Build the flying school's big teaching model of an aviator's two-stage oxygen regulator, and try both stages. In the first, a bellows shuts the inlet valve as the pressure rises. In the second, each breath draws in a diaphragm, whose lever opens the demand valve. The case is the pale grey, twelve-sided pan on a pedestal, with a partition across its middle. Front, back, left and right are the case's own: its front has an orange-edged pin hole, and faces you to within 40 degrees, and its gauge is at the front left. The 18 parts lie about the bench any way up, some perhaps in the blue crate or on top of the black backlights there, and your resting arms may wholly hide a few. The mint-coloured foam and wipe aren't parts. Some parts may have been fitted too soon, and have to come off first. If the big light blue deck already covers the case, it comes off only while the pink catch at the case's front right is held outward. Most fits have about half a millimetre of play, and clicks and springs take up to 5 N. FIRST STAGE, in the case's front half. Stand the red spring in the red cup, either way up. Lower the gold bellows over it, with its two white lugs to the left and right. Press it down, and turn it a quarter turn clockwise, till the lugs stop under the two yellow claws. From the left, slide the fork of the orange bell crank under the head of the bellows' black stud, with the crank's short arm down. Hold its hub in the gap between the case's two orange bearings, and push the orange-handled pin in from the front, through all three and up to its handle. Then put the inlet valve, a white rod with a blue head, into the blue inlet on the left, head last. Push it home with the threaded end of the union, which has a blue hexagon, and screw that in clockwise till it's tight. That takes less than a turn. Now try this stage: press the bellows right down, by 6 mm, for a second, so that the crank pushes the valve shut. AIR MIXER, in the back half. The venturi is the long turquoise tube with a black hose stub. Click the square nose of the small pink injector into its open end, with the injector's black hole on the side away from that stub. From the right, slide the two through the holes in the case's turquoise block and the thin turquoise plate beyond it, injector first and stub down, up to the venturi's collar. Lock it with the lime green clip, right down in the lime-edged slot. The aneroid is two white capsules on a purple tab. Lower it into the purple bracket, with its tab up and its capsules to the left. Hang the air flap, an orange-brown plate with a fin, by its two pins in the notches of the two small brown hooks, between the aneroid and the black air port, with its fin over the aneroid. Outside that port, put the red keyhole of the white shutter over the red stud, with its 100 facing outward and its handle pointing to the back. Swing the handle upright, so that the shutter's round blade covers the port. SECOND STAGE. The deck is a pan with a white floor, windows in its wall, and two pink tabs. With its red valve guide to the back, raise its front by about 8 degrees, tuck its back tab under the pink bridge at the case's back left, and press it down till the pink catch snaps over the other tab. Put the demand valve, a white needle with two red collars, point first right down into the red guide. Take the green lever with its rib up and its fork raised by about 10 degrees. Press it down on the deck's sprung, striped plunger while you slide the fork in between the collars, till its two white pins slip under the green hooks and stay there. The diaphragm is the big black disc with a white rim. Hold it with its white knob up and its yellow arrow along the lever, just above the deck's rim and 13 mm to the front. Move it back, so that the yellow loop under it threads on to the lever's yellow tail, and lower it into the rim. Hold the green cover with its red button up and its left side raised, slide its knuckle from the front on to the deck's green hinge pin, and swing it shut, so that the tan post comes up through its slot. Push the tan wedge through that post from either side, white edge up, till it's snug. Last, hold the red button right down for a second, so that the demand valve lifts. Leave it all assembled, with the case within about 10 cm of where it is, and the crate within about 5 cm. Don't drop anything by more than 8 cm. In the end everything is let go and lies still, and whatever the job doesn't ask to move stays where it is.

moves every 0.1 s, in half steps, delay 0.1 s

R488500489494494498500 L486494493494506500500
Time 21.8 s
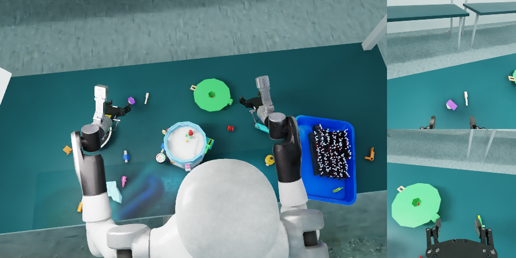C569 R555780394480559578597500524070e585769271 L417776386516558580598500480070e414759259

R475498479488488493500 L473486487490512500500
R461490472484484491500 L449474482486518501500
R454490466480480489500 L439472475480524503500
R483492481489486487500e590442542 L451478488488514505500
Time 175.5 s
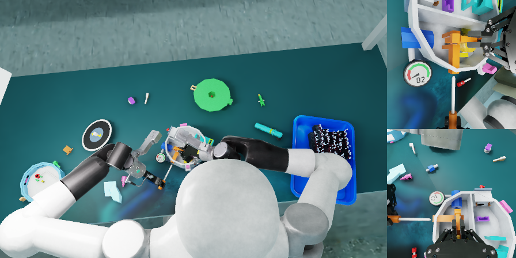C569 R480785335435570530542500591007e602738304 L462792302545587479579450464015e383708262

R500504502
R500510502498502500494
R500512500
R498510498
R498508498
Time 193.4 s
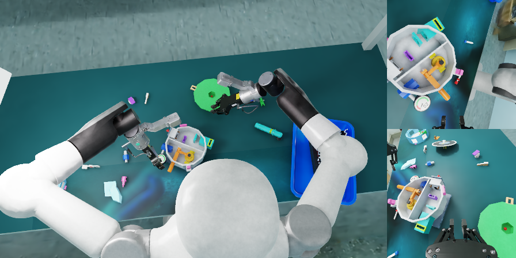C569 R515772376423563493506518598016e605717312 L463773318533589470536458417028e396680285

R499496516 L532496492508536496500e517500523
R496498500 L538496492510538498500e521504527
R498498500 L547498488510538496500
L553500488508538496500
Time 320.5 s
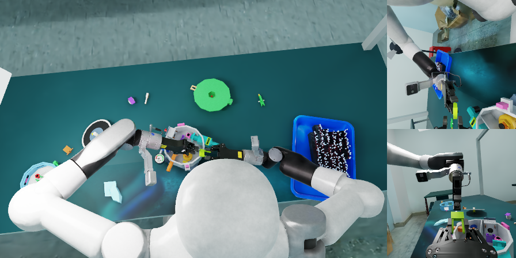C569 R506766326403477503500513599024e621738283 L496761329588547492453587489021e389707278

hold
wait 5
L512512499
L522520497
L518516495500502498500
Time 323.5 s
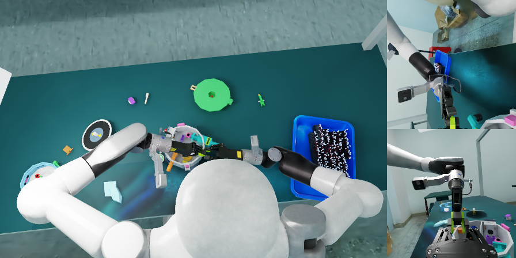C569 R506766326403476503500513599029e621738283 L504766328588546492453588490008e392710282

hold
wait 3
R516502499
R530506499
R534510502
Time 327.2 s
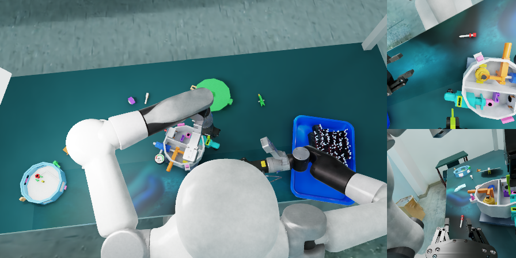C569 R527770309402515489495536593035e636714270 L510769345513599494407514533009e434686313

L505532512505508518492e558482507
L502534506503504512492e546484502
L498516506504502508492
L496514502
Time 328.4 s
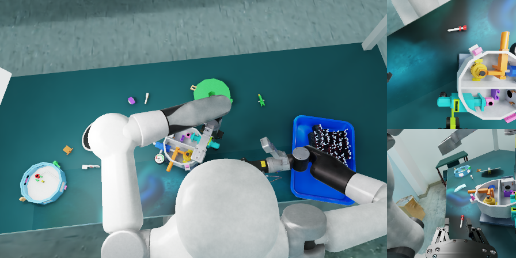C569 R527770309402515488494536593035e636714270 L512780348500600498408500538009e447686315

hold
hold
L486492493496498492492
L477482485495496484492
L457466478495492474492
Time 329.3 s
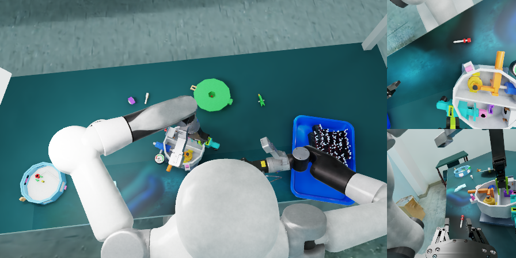C569 R527770309402515488494536593035e636714270 L500773340525597493409526532009e420686307

L463490476497496486492
L461496476497496488492
L452494466495496484492
L436494463493494482492
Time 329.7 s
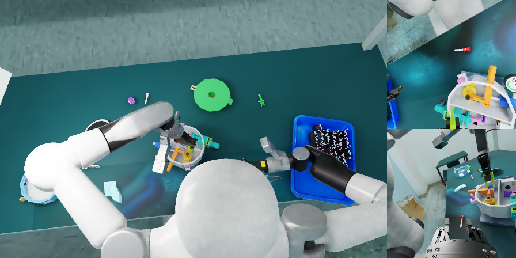C569 R527770309402515488494536593035e636714270 L491771335537593491412538528009e406689298

L459494474497496488492
L457498474497496488492
L450500466497496484492
L438504463495494484492
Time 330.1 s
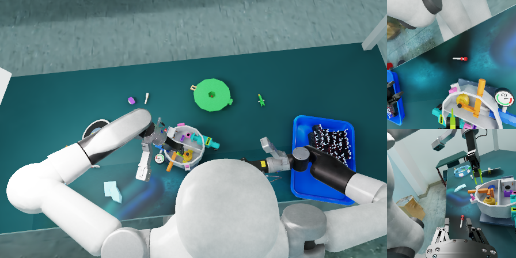C569 R527770309402515488494536593035e636714270 L480770328546588489416547525009e394693286

L459500474497496488492
L459508474497496488492
L450514466495496484492
L440518463493492482492
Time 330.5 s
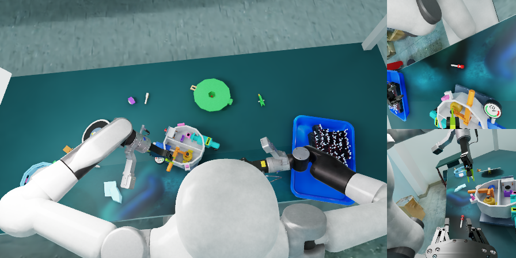C569 R527770309402515488494536593035e636714270 L470771322555583488420556522009e387697273

L459512476497494488492
L463524478497494488492
L461538474495496482492
L451548468491494480492
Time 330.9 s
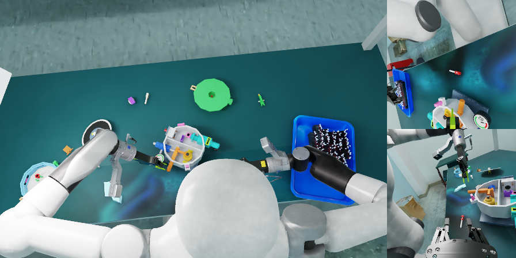C569 R527770309402515488494536593035e636714270 L462775317565575488427566518009e383701261

L467532478493494488492
L475540485494494490492
L477554485497496484492
L471568477493494484492
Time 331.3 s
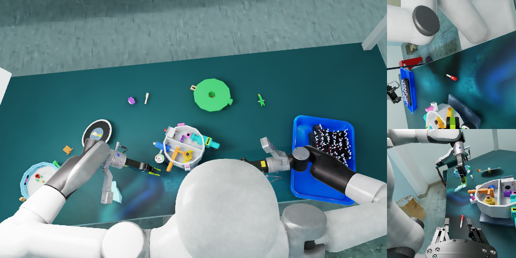C569 R527770309402515488494536593035e636714270 L455784313573567488434574514009e382704257

L481546483494496490492
L485544485494498492492
L486546491496498490492
L487550487494496492492
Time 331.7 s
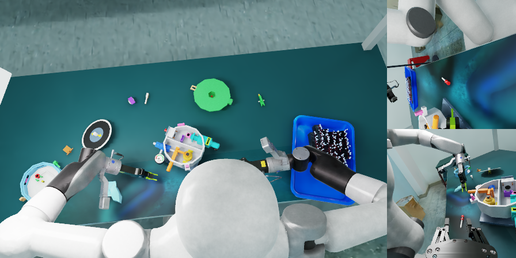C569 R527770309402515488494536593035e636714270 L451794311579560489441580511009e383707259

L490540490496498494492
L492526492498500496492
L496520496
L498520496
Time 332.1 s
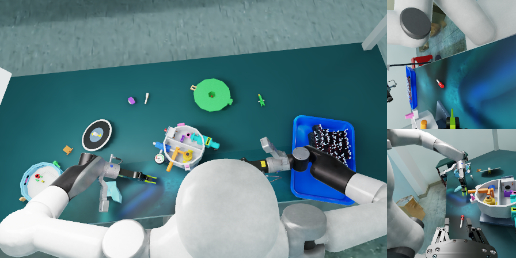C569 R527770309402515488494536593035e636714270 L449801310582556489444583509009e384710262

L500518496
L500516498
L500516498
L500516496
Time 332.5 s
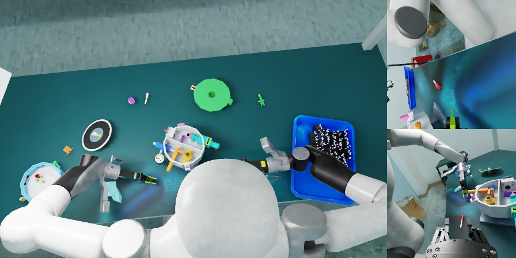C569 R527770309402515488494536593035e636714270 L449804309582556489445583509009e384711264

L500516496498500498492
L500510498
L500504498
hold
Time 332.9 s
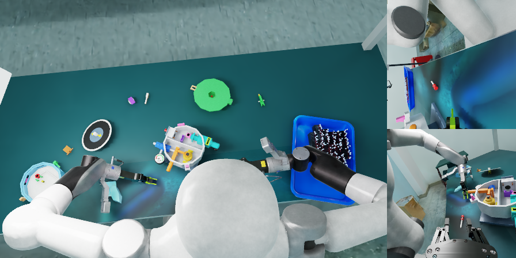C569 R527770309402515488494536593035e636714270 L449807309582555488445583508009e385713265

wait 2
L500506498
L500512498
L500512498
L498512498498502500492
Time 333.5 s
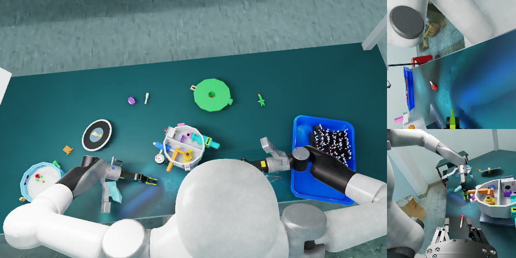C569 R527770309402515488494536593035e636714270 L449808309583555488445583508009e385713266

L498514498
L500512498
L500510498
L500510500
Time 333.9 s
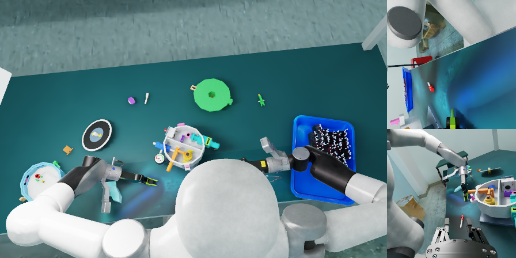C569 R527770309402515488494536593035e636714270 L449810309582555487445583508009e386715267

L500512500
L500512498
L500508498
L500500500
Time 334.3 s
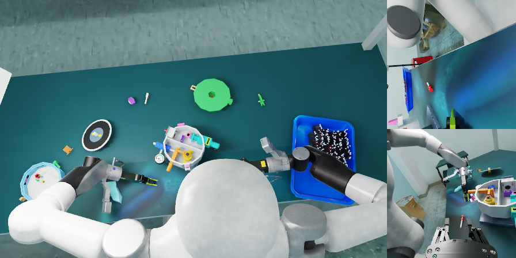C569 R527770309402515488494536593035e636714270 L449812309583554487446584508009e387715268

L500500500500500500492
hold
hold
hold
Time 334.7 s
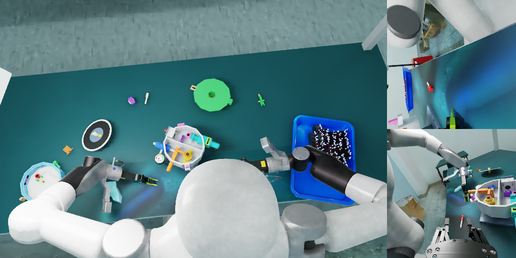C569 R527770309402515488494536593035e636714270 L449812309583554488446584508009e387716268

hold
L500500500500500500514
L500500500500500500514
L500500500500500500511
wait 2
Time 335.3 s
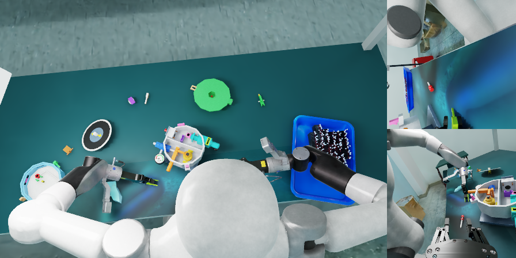C569 R527770309402515488494536593035e636714270 L449811309583554487447584508019e386715268

hold
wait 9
L494482500
L492462502
L492438506500498502500
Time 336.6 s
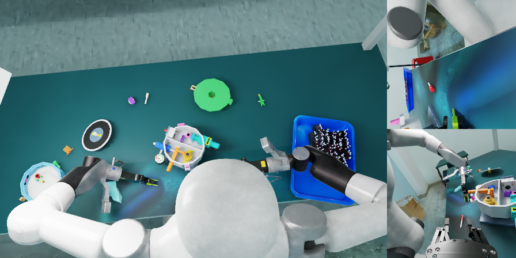C569 R527770309402515488494536593035e636714270 L449809309583554487446584507020e386714267

L494426506500496502500
L498446510496484508522
L500476510491472516522
L502488502489470516514
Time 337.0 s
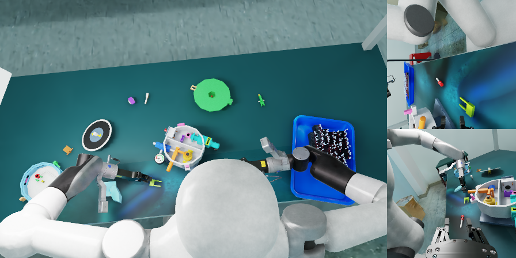C569 R527770309402515488494536593035e636714270 L447800310581559492441581499034e383708259

L502490502487472515500
L502492502487472517500
L504490504489470518500
L504492502489470516500
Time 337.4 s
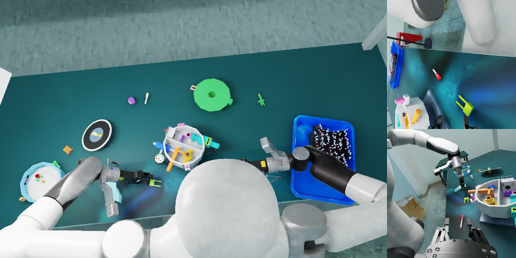C569 R527770309402515488494536593035e636714270 L447799310572569503433571477042e381704251

L504492502487472515500
L504494500487472517500
L504492502489472518500
L504492502487472515500
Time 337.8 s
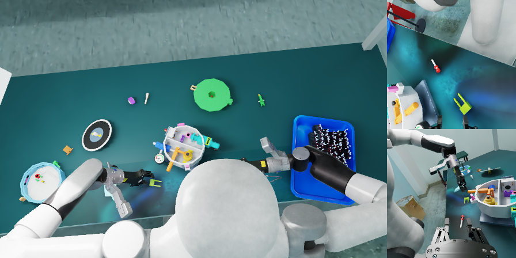C569 R527770309402515488494536593035e636714270 L447799310561579510432558455042e381702245

L506492504487470515500
L506492504489470518500
L506492502489472518500
L506492502487472515500
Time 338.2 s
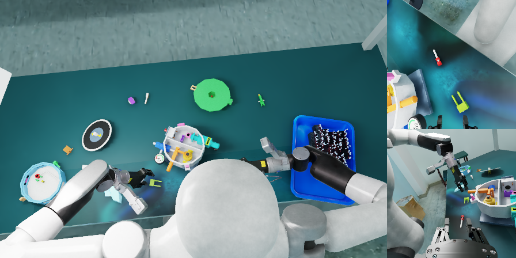C569 R527770309402515488494536593035e636714270 L447799310546587514438543435042e381701243

L508492504487472515500
L508492504489474516500
L508492502489474516500
L508492502487472517500
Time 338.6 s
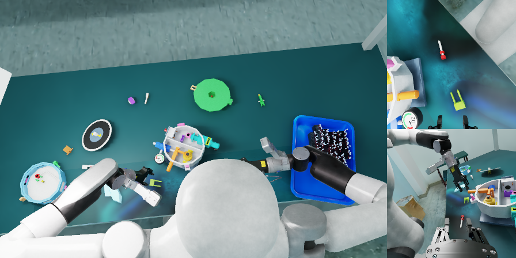C569 R527770309402515488494536593035e636714270 L447798310531594514450529418042e381702247

L510492504487472517500
L510492504489474516500
L510494504489474516500
L508496504487474515500e512524553
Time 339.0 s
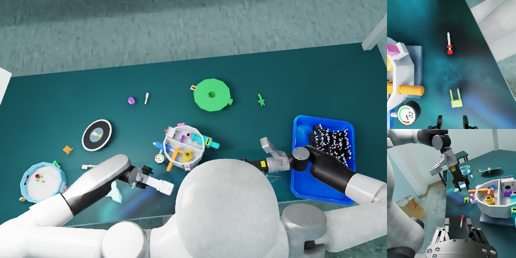C569 R527770309402515488494536593035e636714270 L447798310515598509467514407042e382704257

L510498504487474515500e515524557
L508516500489474516500
L508526500489478514500
L506518498492488508500
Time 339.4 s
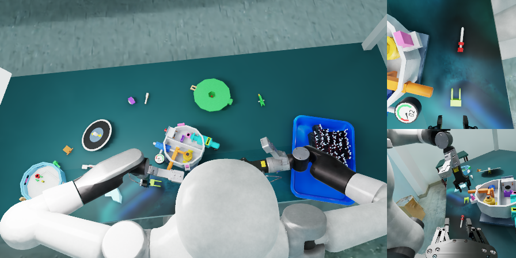C569 R527770309402515488494536593035e636714270 L448800311502600502486503401042e385708267

L504516500
L500518500
L500518498
L502514498
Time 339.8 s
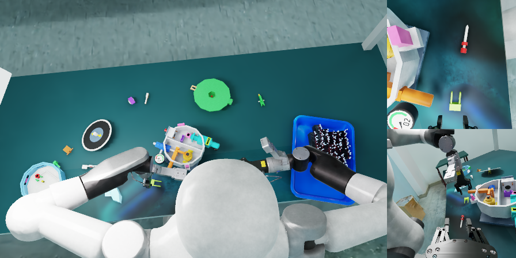C569 R527770309402515488494536593035e636714270 L448803311500600500489500401042e387711272

L502514500
L502514500
L500514500e502496508
L500508500e502494506
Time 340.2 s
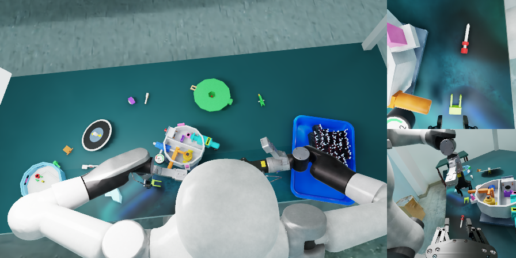C569 R527770309402515488494536593035e636714270 L449806310500600500489500401042e387712272

hold
hold
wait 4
L512484497
L522466491500504502500
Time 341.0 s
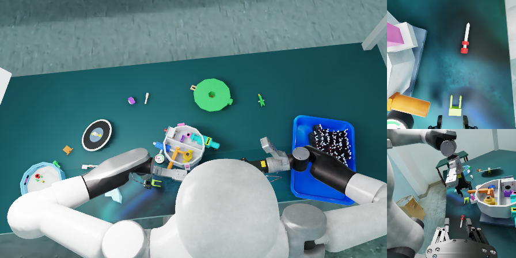C569 R527770309402515488494536593035e636714270 L449806310500600500489500401042e388711273

L533470488500508502500
L530484491502508502500
L525494489500506502500
L512506493
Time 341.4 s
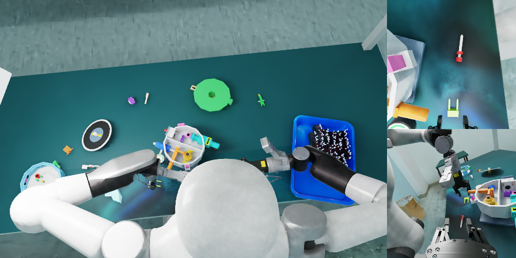C569 R527770309402515488494536593035e636714270 L454802309498600500485500401042e389710277

L504514496
L498516496
L500516498
L500516498e502498506
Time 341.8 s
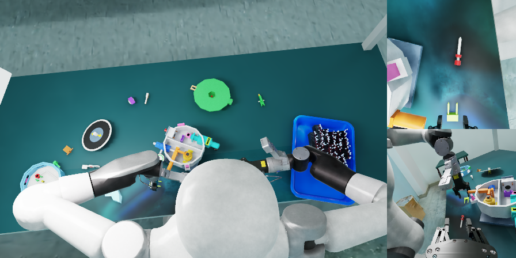C569 R527770309402515488494536593035e636714270 L455804308498600500485500401042e390711278

L500516496e502498504
L498510500
L498506498
L500502498
